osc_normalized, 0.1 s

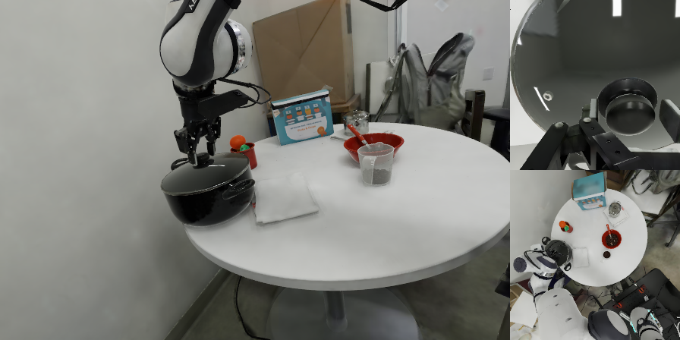R 790 239 150, 26 8 -96, -30 96 0, 61. Camera 189 462 345, 78 -49 -39, -59 -78 -22

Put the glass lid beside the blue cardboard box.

[0.000, 0.000, 0.000, 0.000, 0.000, 0.000, -0.29]
